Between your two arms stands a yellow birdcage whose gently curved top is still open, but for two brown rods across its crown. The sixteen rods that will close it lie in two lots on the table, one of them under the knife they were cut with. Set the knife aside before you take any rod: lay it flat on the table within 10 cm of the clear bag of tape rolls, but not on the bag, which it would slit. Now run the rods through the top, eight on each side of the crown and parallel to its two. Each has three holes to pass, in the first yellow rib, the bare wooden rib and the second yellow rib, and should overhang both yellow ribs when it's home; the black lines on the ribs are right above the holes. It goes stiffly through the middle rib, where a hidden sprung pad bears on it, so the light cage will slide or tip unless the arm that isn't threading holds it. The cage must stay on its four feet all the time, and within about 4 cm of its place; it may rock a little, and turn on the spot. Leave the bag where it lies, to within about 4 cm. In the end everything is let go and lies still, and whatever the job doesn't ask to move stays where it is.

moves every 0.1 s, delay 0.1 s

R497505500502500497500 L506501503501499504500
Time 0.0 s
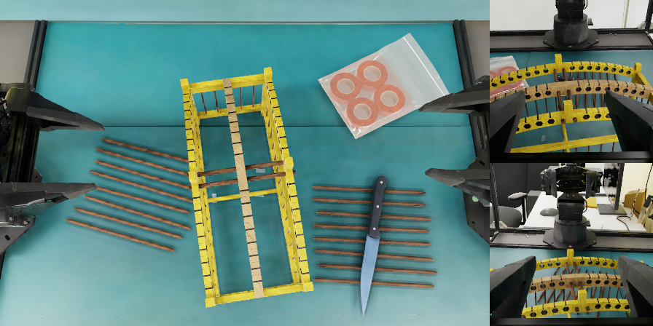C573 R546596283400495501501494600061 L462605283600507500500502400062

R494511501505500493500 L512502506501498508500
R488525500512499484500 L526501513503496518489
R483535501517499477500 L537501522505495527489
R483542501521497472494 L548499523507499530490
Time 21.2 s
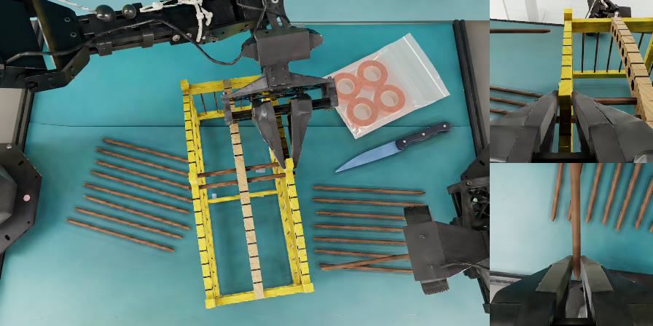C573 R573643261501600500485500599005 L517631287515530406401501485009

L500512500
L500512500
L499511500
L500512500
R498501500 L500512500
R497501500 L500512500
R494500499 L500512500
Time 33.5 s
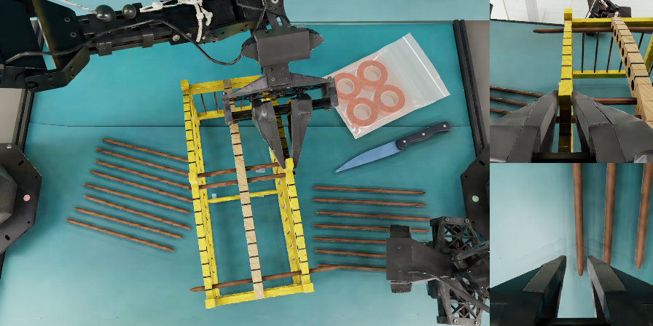C573 R577675253497600498508503600015 L517631287515530406401501485009

R503502501 L500512500
L500512500
L500512500
L500512500
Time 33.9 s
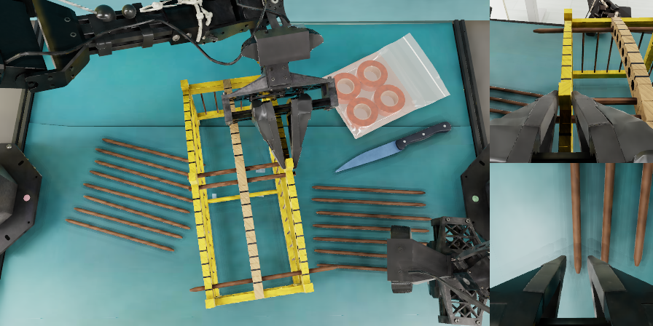C573 R578676254498600498507502600015 L517631287515530406401501485009

L500512500
L500512500
L500512500
R502503499 L500512500
R504506498501500499500 L500512500
R503507498 L500512500
R503506499 L500512500
R500505499 L500512500
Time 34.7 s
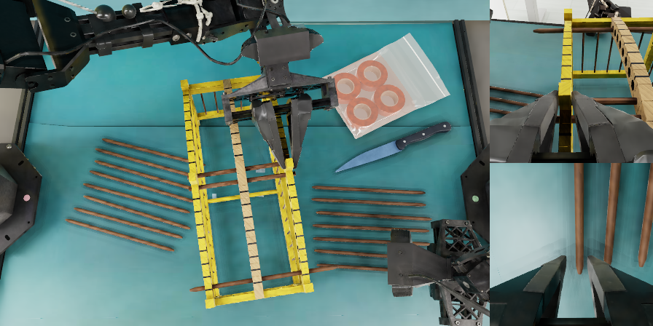C573 R579677253499600499506501600015 L517631287515530406401501485009

R501504500501502499500 L500512500
R500502500 L500512500
L500512499
L500512500
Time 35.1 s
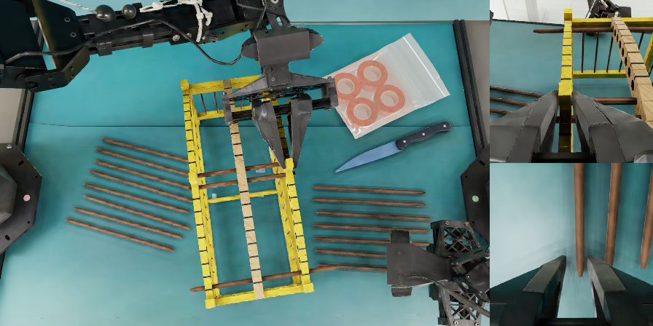C573 R579678253499600499507501600015 L517631287515530406401501485009

L500512499
L500512500
R500501500500501499484 L500512500
R500501500500501499484 L500513500
R500501499500501499494 L500512500
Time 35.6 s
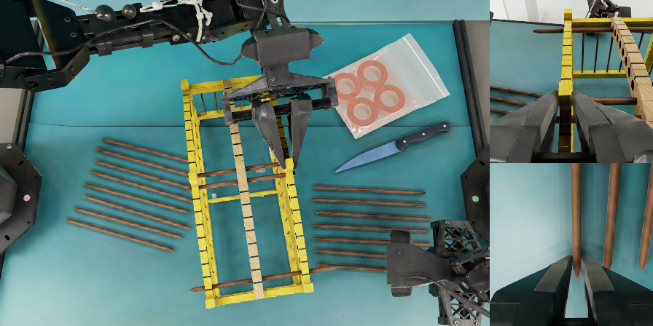C573 R579678253499600500506500600005 L517631287515530406401501485009

L500512500
R499492500 L499512500
R498484502 L500513500
R496466506499500500496 L500512500
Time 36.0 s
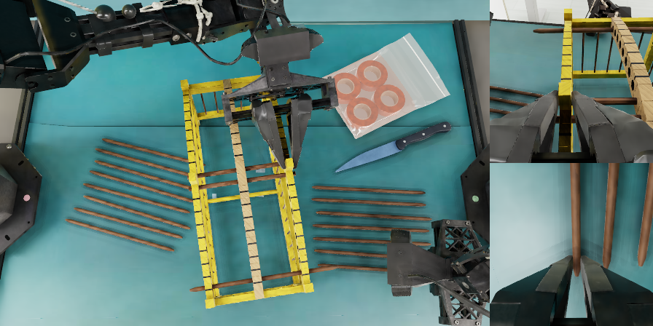C573 R580677254501600501506499600005 L517631287515530406401501485009

R492452509499499502496 L500511500
R490439517499494502496 L500513500
R489433524499488502496 L500512500
R489437524499488501496 L499511500
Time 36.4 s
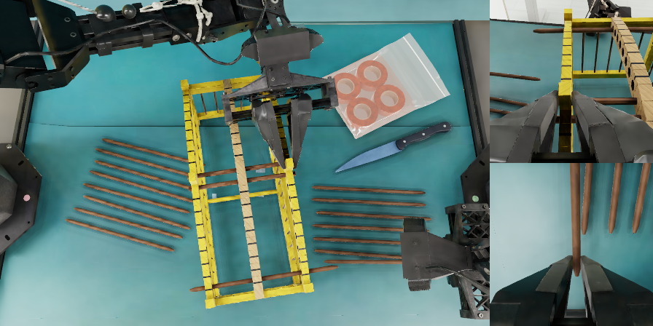C573 R580662258501600501498500600005 L517631287515530406401501485009

R489444522499490501496 L500512500
R483459512499494501496 L500513500
R477471504 L500512500
R476483498 L500512500
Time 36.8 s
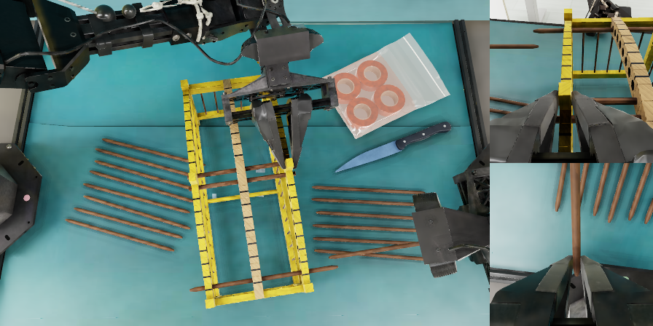C573 R577645265501600500485500599005 L517631287515530406401501485009

R477489497 L500512499
R484493498 L500512500
R489494499 L500512500
R493495500 L500512500
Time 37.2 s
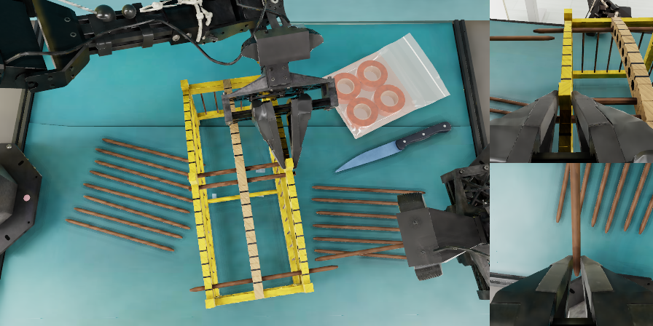C573 R572643264501600500484500599005 L517631287515530406401501485009

R494495500 L500513500
R494495500 L500512500
R494495500 L500511501
R495496499 L500512500
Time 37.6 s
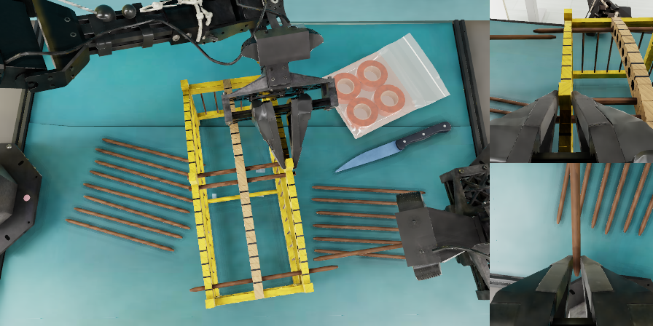C573 R571642264501600500485500599005 L517631287515530406401501485009

R497498500 L499512499
L500511500
L500512500
L500512500
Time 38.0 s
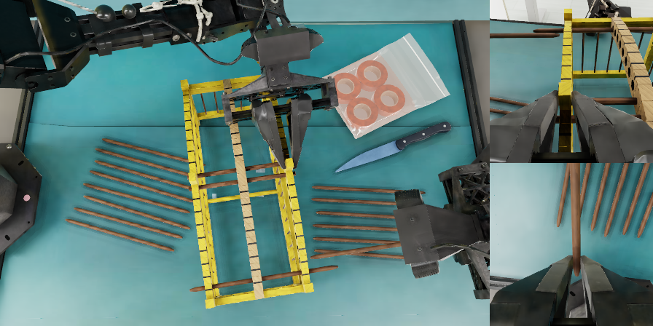C573 R570642264500600500486500599005 L517631287515530406401501485009

L500512500
L500512501
L500512500
R498500499 L500512500
R496499499500499501496 L500512500
R494499499 L499511500
R493499499 L500512500
R493500499 L500512500
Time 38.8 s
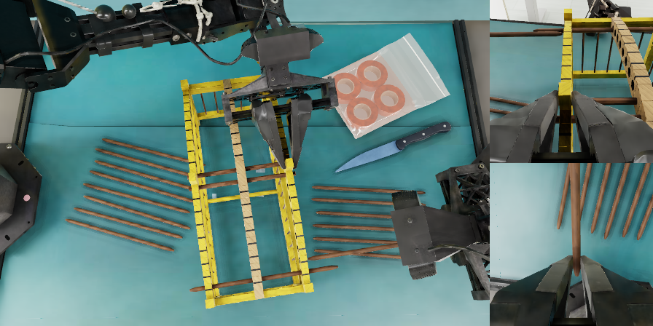C573 R569642264500600500485500599005 L517631287515530406401501485009

R493500499 L500513500
R494500499 L500511499
R494499499 L500513500
R496499499 L500512500
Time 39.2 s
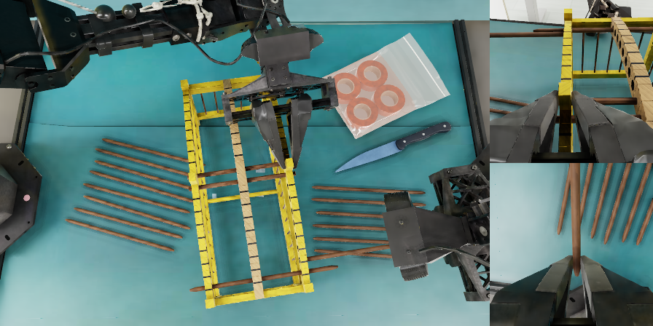C573 R567642264500600500485500599005 L517631287515530406401501485009

R497499499 L500512500
L500513500
L500512500
L500512499
L500511500
L500513500
L499512499
L500512500
L500513500
L500512501
L500512500
L499512500
L499512500
R494500499 L500512500
R487500498 L500512500
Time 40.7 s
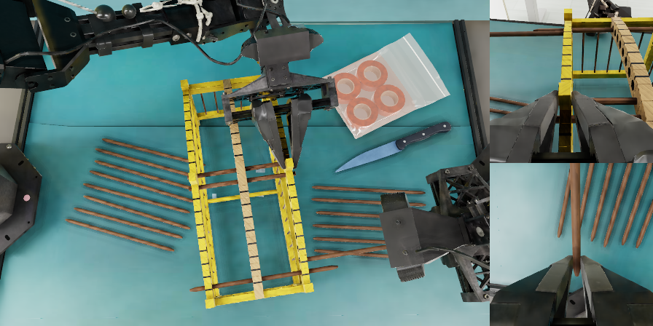C573 R566642263499600500485500599005 L517631287515530406401501485009

R479500497 L500512500
R476501497 L500512500
R475500496 L500513500
R476500497 L500512500
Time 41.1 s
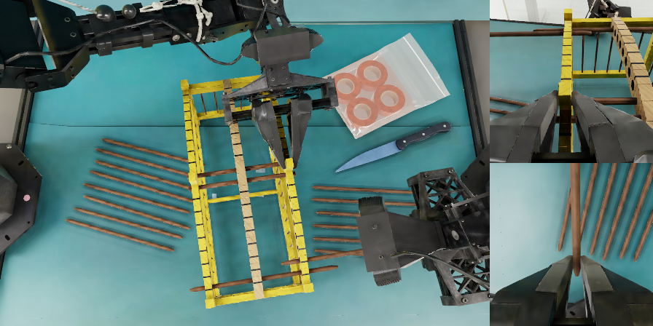C573 R559642262500600500485500599005 L517631287515530406401501485009

R481500497 L499512500
R486500498 L500512501
R489500498 L500512500
R490499498 L500512500
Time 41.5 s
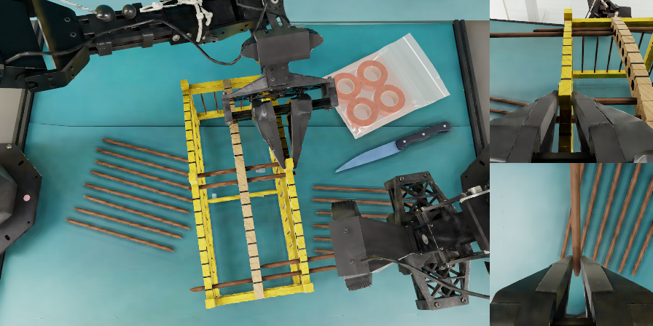C573 R553642261500600500485500599005 L517631287515530406401501485009

R492500499 L500511500
R493500499 L500512500
R495500500 L500512500
R498500500 L500512500
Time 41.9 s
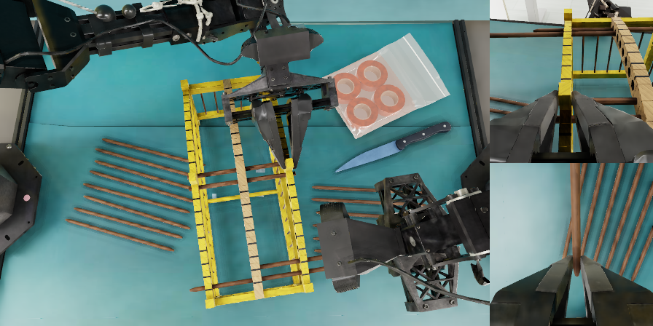C573 R550642261500600500485500599005 L517631287515530406401501485009

L499512500
L499512500
L500512500
L500512500
L500512500
L500512500
L500512500
L500512500
L500512500
L500511499
L500512500
R493499499500500499496 L500512500
R487499499 L500512500
R479499497 L500512500
